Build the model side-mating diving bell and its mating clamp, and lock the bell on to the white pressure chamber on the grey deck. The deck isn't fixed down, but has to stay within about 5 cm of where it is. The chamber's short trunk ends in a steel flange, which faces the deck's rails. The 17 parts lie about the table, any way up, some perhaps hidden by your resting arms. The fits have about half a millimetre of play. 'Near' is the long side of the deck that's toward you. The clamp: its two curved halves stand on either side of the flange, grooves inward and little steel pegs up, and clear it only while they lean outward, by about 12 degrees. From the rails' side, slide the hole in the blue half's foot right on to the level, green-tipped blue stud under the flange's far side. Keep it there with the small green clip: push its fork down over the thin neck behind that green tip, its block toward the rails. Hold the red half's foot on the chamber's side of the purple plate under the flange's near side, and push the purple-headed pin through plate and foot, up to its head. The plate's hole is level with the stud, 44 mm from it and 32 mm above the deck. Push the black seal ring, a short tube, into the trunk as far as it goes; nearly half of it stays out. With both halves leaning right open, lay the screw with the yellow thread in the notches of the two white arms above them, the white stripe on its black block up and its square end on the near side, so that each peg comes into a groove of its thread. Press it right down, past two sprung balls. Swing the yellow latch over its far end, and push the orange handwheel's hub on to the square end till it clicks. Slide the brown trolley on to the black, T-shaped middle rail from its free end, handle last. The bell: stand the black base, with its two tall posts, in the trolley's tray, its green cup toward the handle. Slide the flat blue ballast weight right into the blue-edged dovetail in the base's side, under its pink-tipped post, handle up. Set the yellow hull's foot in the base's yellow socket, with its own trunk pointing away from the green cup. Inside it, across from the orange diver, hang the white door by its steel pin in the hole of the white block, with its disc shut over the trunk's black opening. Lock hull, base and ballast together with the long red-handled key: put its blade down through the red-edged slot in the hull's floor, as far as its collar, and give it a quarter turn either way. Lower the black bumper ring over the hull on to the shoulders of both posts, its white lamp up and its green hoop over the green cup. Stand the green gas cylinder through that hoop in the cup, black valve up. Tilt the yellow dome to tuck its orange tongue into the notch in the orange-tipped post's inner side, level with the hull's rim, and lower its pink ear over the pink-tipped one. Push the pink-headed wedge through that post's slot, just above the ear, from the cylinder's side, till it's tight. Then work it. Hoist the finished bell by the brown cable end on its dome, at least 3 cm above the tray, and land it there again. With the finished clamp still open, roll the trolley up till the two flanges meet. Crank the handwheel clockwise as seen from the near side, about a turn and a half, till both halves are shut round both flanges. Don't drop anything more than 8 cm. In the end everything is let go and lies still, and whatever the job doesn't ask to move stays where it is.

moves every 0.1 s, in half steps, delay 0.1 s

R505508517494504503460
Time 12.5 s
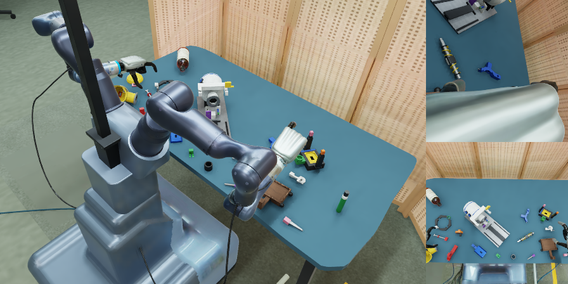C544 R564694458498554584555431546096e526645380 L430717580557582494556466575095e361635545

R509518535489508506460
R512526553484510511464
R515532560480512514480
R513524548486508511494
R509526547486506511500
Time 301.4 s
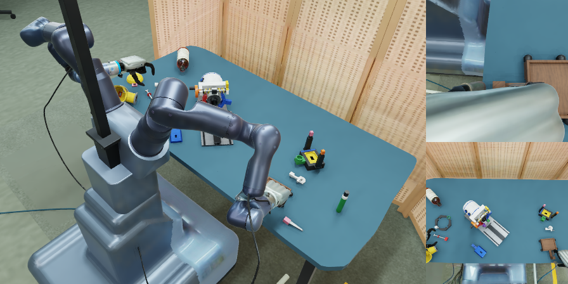C544 R547738426461587531562500578034e536648410 L430717581557582495556466576063e352638536

R496508503
R498504502502500500468
R502502502502500500468
R502500502500502500488
R500500502500502500488
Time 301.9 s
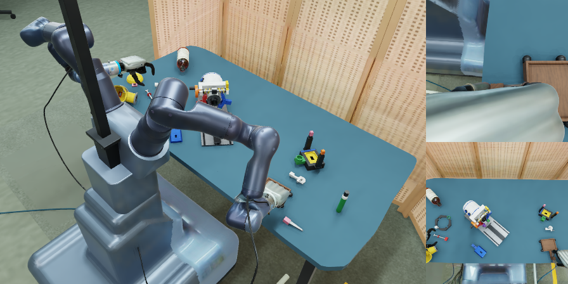C544 R547739427461587531562500578017e536649410 L430717581557582495556466576063e352638536

R500500502500500500488
hold
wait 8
R500476500
R500452500
R484456525502486500490
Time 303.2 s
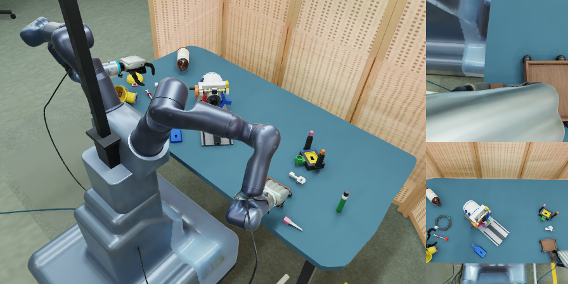C544 R546737427460586531563501578017e536647411 L430717581557582495556466576063e352638536

R466476547502474500490
R466486545502478500490
R464492545502478500490
R457496551502472500490
R460498548502474502490
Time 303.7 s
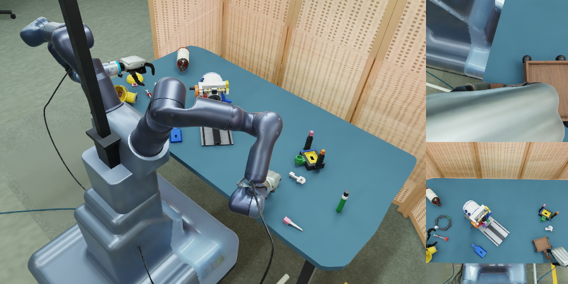C544 R538732436456587523546500589017e538643418 L430717581557582495556466575063e352638536

R462498548500476502490e500488533
R457498551500472500490e499486539
R462496548502476500490
R460498548502476500490
R455498553500472500490
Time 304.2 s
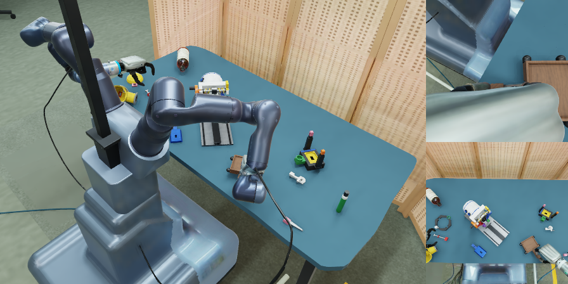C544 R528732448452587512524501597017e537641428 L430717581557582495556466575063e352638536

R460496548500476502490
R462498548502476502490
R460500548502474500490
R462498546502476500490
R471504540500482500490
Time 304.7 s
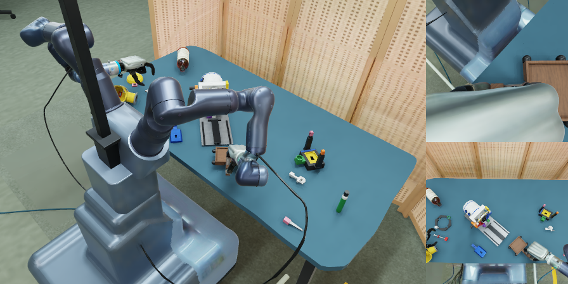C544 R517732461450587500500500600017e534639441 L430717581557582495556466575063e352638536

R478508535500488500490
R485508529502492500490e493498516
R490506524502494500490e496498509
R493504516
R496504513
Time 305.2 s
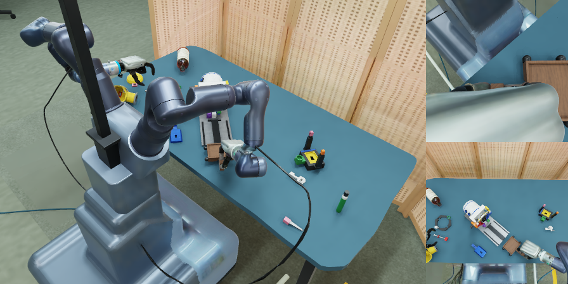C544 R513734467450587496492501600017e531639446 L430717581557582495556466575063e352638536

R498508513
R501510514
R501510514
R499508514
R498504511
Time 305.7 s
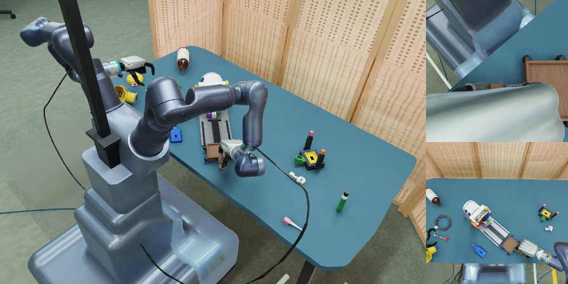C544 R513736469450587495492501600017e531640447 L430717581557582495556466575063e352638536

R499502506
R501500504
R501498504
R501498504
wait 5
R499500506
R498500513502500498490
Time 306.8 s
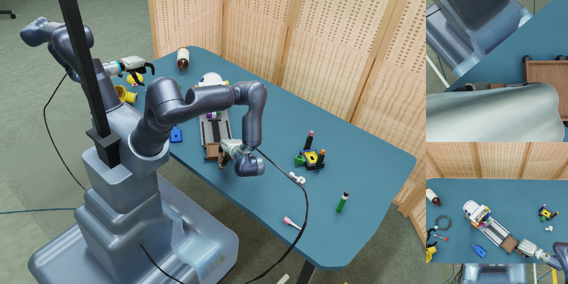C544 R513737471450587496492500600017e530640447 L430717581557582495556466575063e352638536

R498500511
R497500505
R499502504
hold
R498500502
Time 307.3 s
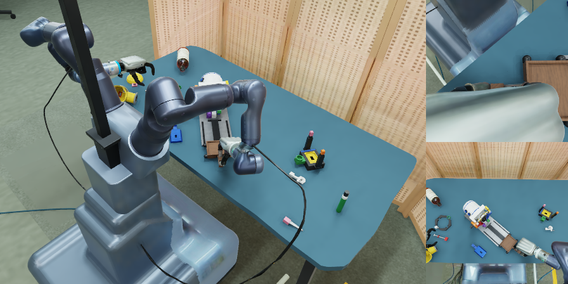C544 R512737473451587497492499600017e530640449 L430717581557582495556466575063e352638536

R501500504
R499500504
R501502504
R499502504
R499500504
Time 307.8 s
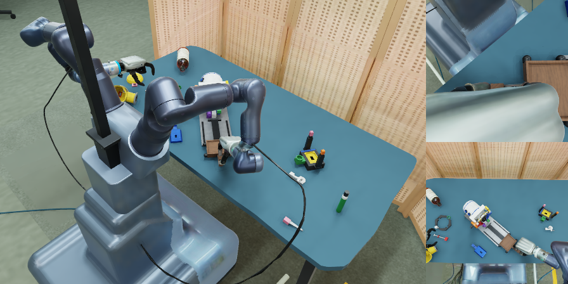C544 R512737474451587497492499600017e529640449 L430717581557582495556466575063e352638536

hold
R499500504
R499500504
R499500506498500498490
R499500506
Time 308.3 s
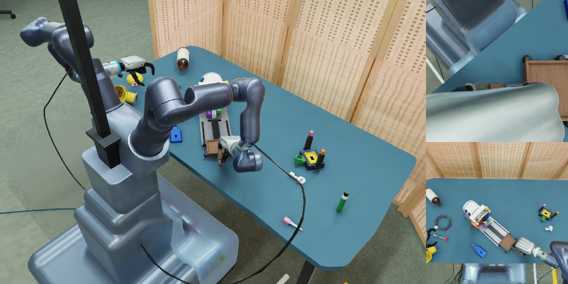C544 R512737475452587496492500600017e529639450 L430717581557582495556466575063e352638536

R499500508
R498498513501502504490
R500498512
R500498512
R499498514502500498490
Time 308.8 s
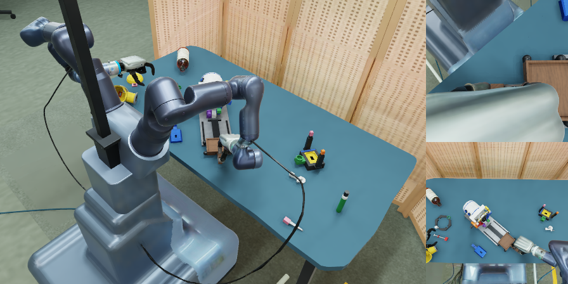C544 R512737478450587496493500600017e528638452 L430717581557582495556466575063e352638536

R499498514499500496490
R499500514496500499490
R499500516
R500502512
R500502510
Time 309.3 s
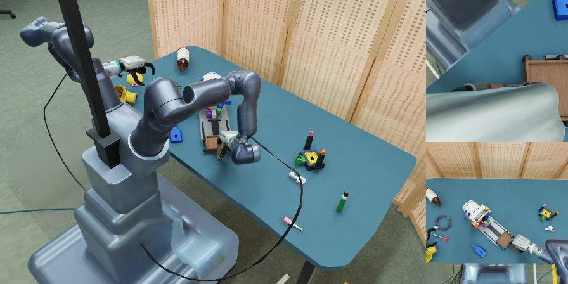C544 R512736482451587495493502600017e526637455 L430717581557582495556466575062e352638536

R500502510502500500490
R500502510
R500500510
R500500512
R501500514
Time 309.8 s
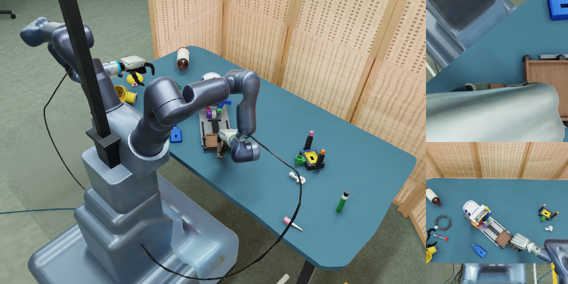C544 R512737484451587496493501600017e526636456 L430717581557582495556466575062e352638536

R501500514
R501500514500500502490
R500500512
R501500514
R499500514500500498490
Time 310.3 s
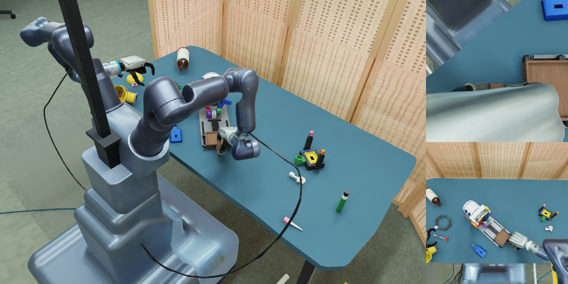C544 R511737488450587496493501600017e525636457 L430717581557582495556466575062e352638536

R499500514
R500500512
R499500514502500500490
R499498514506500501490
R501498514
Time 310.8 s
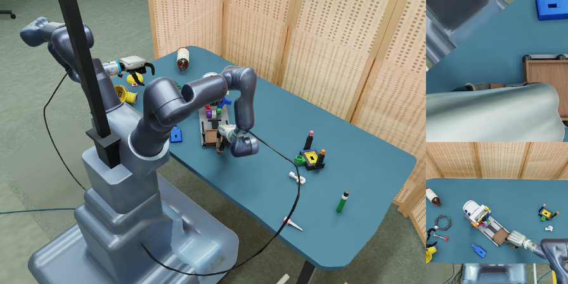C544 R511737491451587497493500600017e523635458 L430717581557582495556466575062e352638536

R499498516
R499498516500500500490
R499498516
R499498516
R501498514
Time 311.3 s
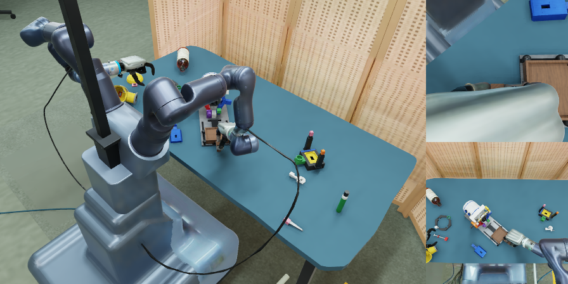C544 R511737495451587497493499600017e522635460 L430717581557582495556466575062e352638536

R501498514
R499498514
R499500514498500498490
R499500516
R499500514
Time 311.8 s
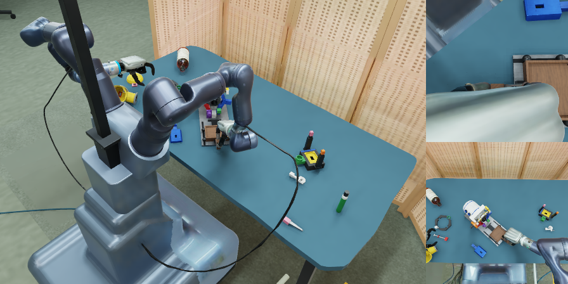C544 R511737498451587496493500600017e521635461 L430717581557582495556466575062e352638536

R500500512504500499490
R501500514
R499500514
R501500514e504498497
R500498510500500502490
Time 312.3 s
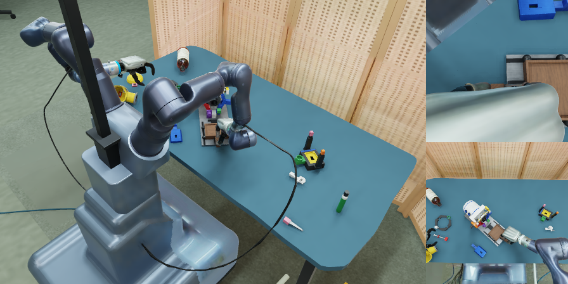C544 R510737501451587497493499600017e520635462 L430717581557582495556466575062e352638536

R501498506
R501500504
hold
hold
hold
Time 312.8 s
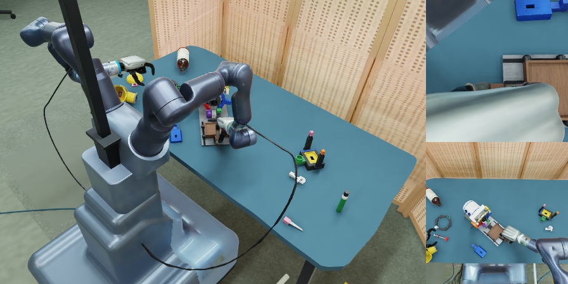C544 R510737502451587497493499600017e521634462 L430717581557582495556466575062e352638536

R500498500500502500523
R500500500500502500523
R502500500500500500514
R502500498498500500505
R501502496
hold
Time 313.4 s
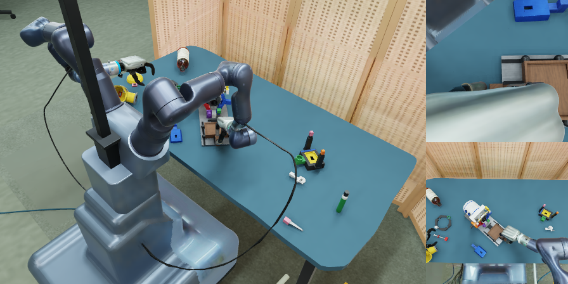C544 R510737503450587498493499600030e521633462 L430717581557582495556466575062e352638536

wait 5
R500476500
R500452502
R531444494502512498493
R561448480502524498493
R575466476500530500500
